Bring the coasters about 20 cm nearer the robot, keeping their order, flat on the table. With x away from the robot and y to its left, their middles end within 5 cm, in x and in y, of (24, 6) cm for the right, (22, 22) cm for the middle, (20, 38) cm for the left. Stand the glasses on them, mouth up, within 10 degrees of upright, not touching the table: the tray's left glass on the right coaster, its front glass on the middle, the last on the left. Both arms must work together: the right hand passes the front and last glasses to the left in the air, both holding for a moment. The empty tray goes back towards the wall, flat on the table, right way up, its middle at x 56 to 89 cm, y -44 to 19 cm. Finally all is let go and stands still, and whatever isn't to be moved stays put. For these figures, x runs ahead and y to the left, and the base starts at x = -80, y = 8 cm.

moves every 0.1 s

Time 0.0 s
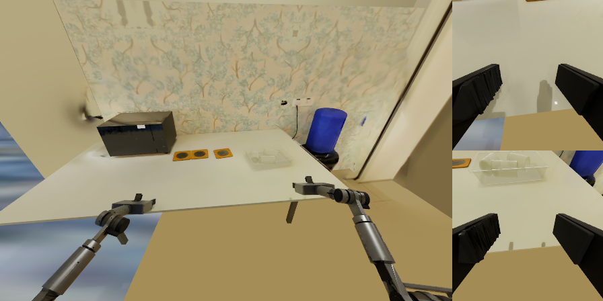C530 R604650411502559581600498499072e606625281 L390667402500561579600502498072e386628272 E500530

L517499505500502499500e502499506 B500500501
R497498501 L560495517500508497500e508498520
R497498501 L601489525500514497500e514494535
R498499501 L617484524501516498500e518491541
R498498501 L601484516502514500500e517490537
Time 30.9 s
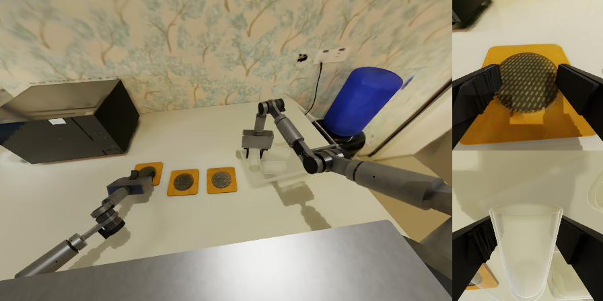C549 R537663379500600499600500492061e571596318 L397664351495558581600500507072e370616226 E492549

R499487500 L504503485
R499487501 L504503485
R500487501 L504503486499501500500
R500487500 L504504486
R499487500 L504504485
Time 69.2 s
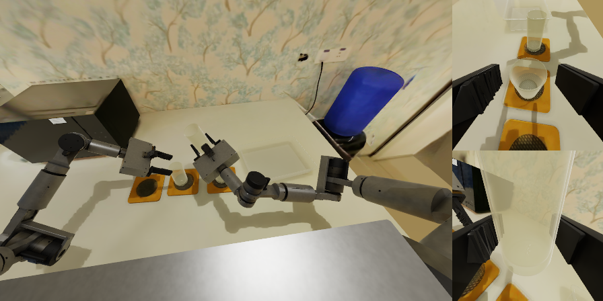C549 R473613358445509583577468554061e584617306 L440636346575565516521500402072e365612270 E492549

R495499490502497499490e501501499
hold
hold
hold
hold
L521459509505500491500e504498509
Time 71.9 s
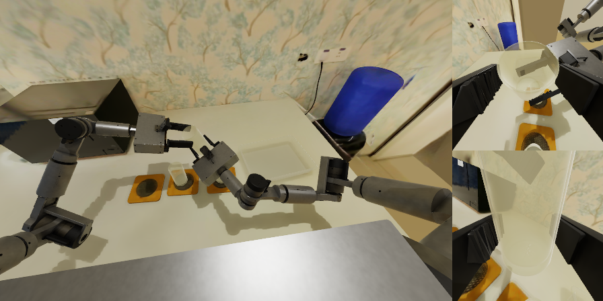C549 R472613357444508583576466555061e584617305 L468599352591535523521507403072e376612281 E492549

L503501501
L504501501
L504502500
L504502500
L504502501
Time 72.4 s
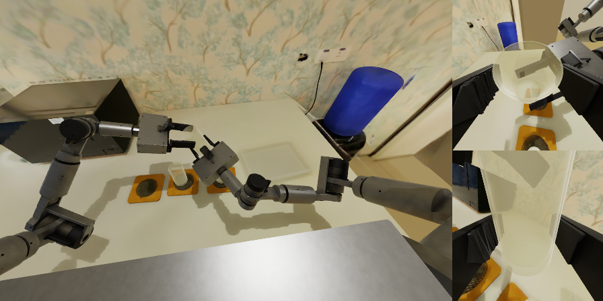C549 R472613357444508583576466555061e584617305 L470599352591535523521507403072e378612281 E492549

L504501501
L504501501
L504501501
L503501501
L501501500500500500477
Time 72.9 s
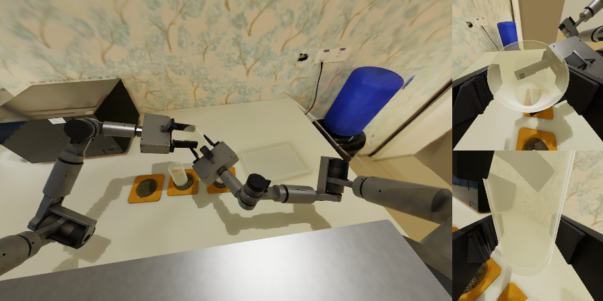C549 R472613357444508583576466555061e584617305 L472600353591535523522507403067e379612281 E492549

L500500500500500500477
L500500500500500500488
L500500500500500500488
L500500500500500500488
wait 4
R500500500500500500514
R500500500500500500512 L500498500
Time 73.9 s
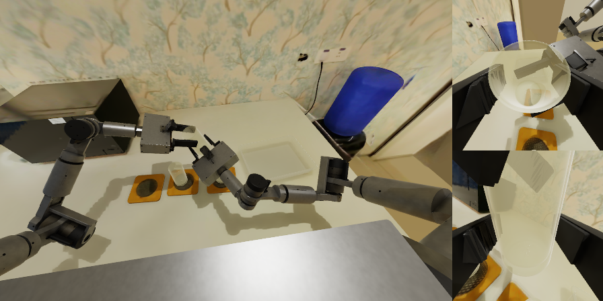C549 R472613357444508583576466555069e584617305 L472600353591536523522507403062e379612281 E492549

R500500500500500499506 L499497499
L499496499
L498492499
L496488499
L496487499
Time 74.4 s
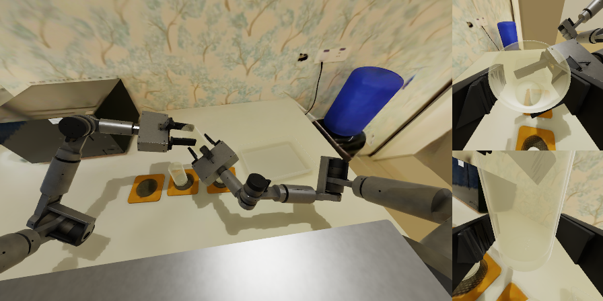C549 R472612357444508582576466555073e584617306 L471597352591536523521507403062e378611283 E492549

L496489499
Re500497506 L497490499
Re500496507 L497491499
L498493500
L498494500
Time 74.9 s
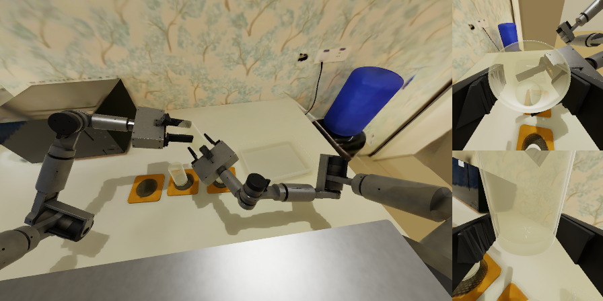C549 R472612357444508582576466555073e584616307 L469593352591536523522507403062e377609284 E492549

L498494499
L498494499
L498494499
L498494500
L499495500
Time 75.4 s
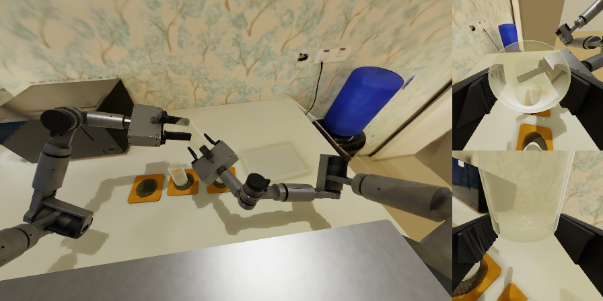C549 R472612357444508582576466555073e584616307 L468590351591536523522507403062e376608285 E492549

L499496500
L499496499
L499495499
L499495500
Re500497505 L499495500
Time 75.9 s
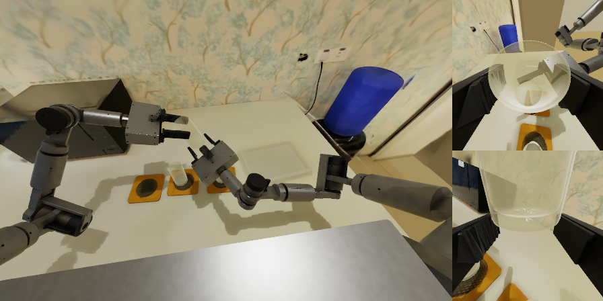C549 R472612357444508582576466555073e584616307 L468588351591536523522507403062e375608286 E492549

Re500497505 L499496500
L498496500
L498496499
L499495499
L500497500
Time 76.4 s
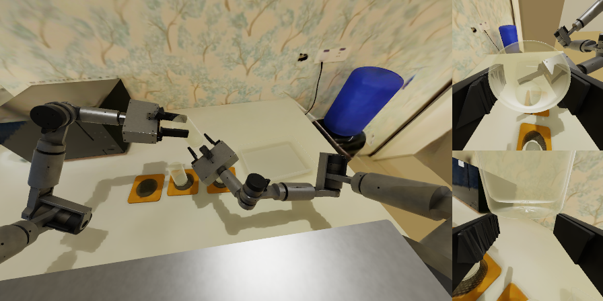C549 R472612357444508582576466555073e584615308 L467586351591536523522507403062e375607287 E492549

hold
hold
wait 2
R504501503499501500500e501501499
R514505511496505500500e503502496
R528511519491510498500e504504493
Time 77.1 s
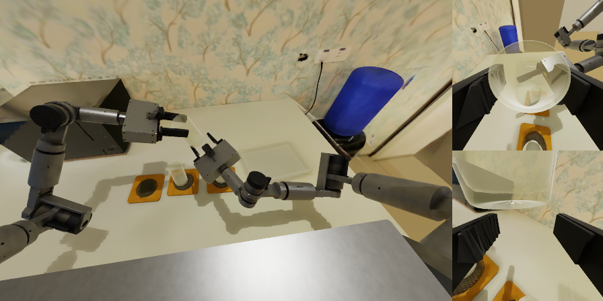C549 R476614360448512585579468552073e585616307 L467586351591536523522507403062e375607287 E492549

R541517525487514497500e506506490
R553524527483517496500e508508487
R566532524478519494500e511509484
R574538517475519494500e513509482
R579542508473518494500e515509481
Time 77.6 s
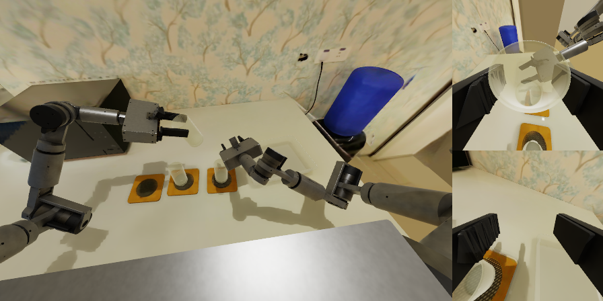C549 R510630371481550585591476535073e590620300 L467586351591536523522507403062e375607287 E492549

R581544496471516494500e516508481
R581542485470514495500e517507481
R578537475470511496500e517506481
R572531467471508498500e517505481
R565524463473507500500e517504482
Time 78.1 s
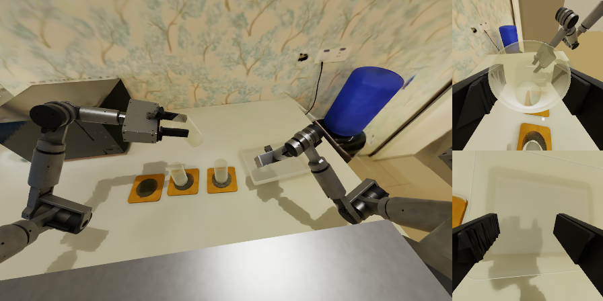C549 R551649358500588547595486526073e598623290 L467586351591536523522507403062e375607287 E492549

R557517462476505501500e516503484
R549510463480502502500e515502485
R541506466483501503500e514501486
R532502473487502503500e511501490
R523500479491501502500e508500492
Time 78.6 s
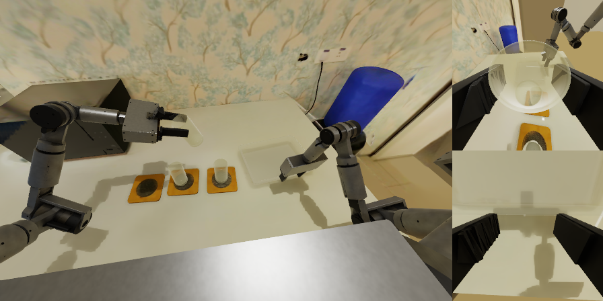C549 R573653340498599516597498526073e605624284 L467586351591536523522507403062e375607287 E492549

R513500488495500501500e505500495
R504501497e502500498
hold
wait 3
L493504503e500502497
L474517510501497503490e501509490
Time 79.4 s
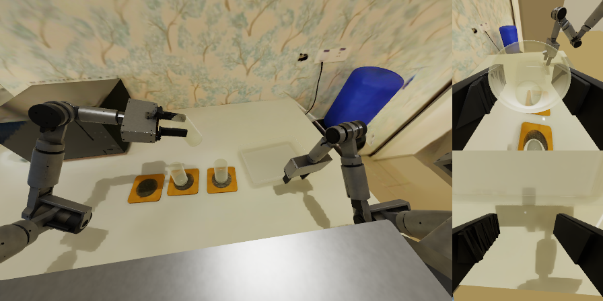C549 R575653338497599513597500526073e606624283 L464587352590536523522508403062e375608286 E492549

L451536517502493507490e502516480
L431555515500490510490e504521470
L417571504496490511490e506524464
L413581489492491511490e507523461
L417582472489492510490e507520460
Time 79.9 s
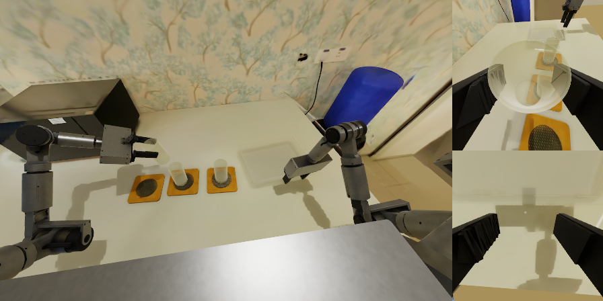C549 R575653338497599513597500526073e606624283 L424622352576556533534508406062e378618270 E492549

L429575460489495508490e508516463
L448559459490496506490e507512471
L471535471493498503490e505507482
L490513489497499501490e502502494
L498502499
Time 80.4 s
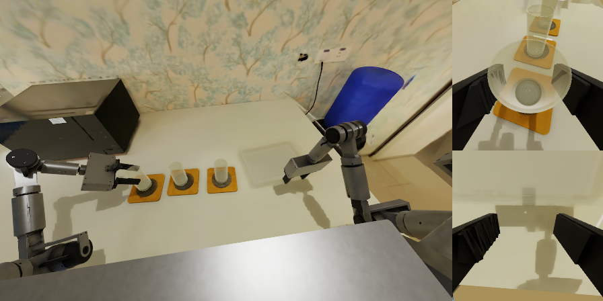C549 R575653338497599513597500526073e606624283 L405643338570565529538500408062e380623259 E492549

hold
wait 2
R499505499 L500501499
R497511499 L500502499
R497514498 L500503500
R497514498 L500503500
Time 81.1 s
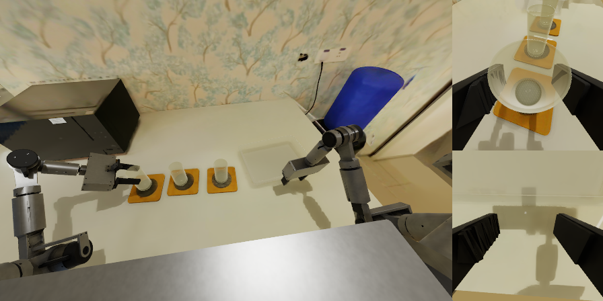C549 R574657338497599513596500526073e606624280 L405643338570565529538500408062e380623258 E492549

R498510498 L500502500
R498511498500501500500 L500503500
R497513498 L500503499e493499496
R497514497e507500494 L500503499e492499495
R497514498e508500495 L500504499
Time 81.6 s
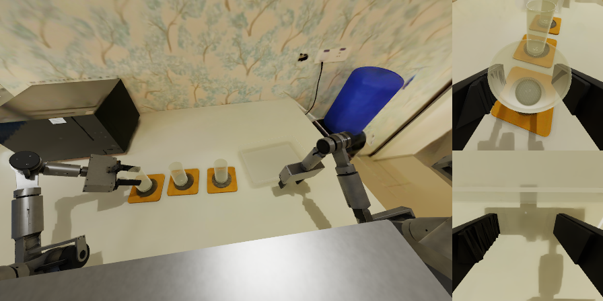C549 R572664338497599513597500525073e607625276 L405645338570565529538500408062e379623257 E492549

R499511499 L500503499
R498505504 L500504499
R497501510 L500506500
R497499511 L500507500
R497499510 L500506500
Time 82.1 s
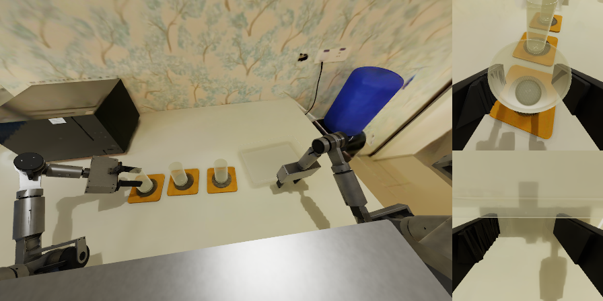C549 R571666340497599513597500525073e607625278 L405647338570565529538500408062e379623256 E492549

R496500511501501500500 L500503500500501500514
R496500513 L500501500500501500511e493498498
R496500514501500501500 L500500500500500500506e493499497
R496499514502500501500
R496500514
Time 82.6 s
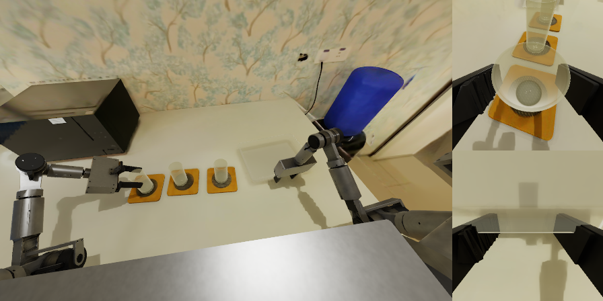C549 R569666347496599515597500525073e605624283 L406648338571565529538500407072e377623255 E492549

R496500514501501500500
R496499513
R496499511501500501500 L496496498
R496500512 L493491497
R497500512501501500500 L492490497
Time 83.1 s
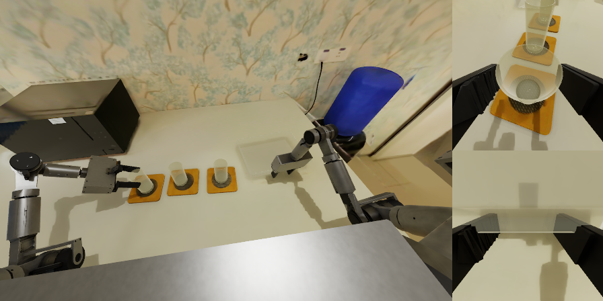C549 R567666354496599517597500524073e603623287 L404646337571565528537500407072e376622255 E492549

R496499512502501500500 L491490497
R496500512 L491489497
R496500512501500500500 L491489497
R496500513 L491489497
R497500511501500501500 L492491498
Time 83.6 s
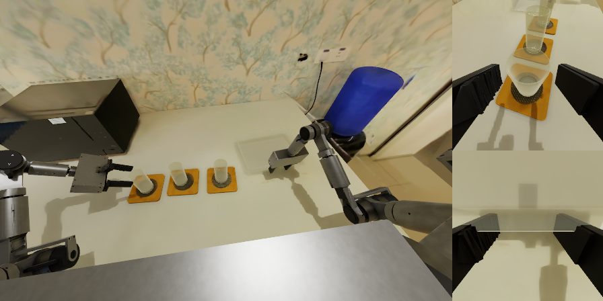C549 R566666361496598519597500523073e601622291 L399640335571565528537499407072e373621256 E492549

R497499511502500501500 L496495499
R497500512 L498497499
R496500513501501500500 L498498499
R496499514 L498498500
R496499514502500500500 L498498500
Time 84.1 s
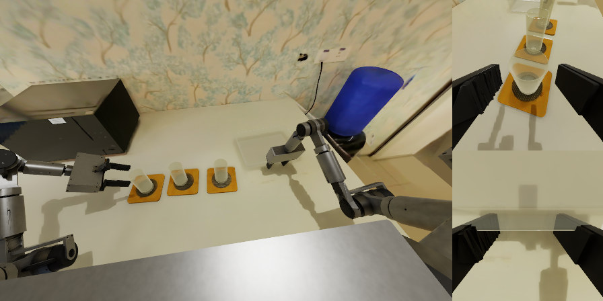C549 R564666367495598521598500522073e599621295 L398639335571565528538500407072e371621256 E492549

R496499514 L499498499
R496500512501500501500 L499499499
R496500513 L499499500
R497500513501501500500 L498498500
R496499514 L498498499
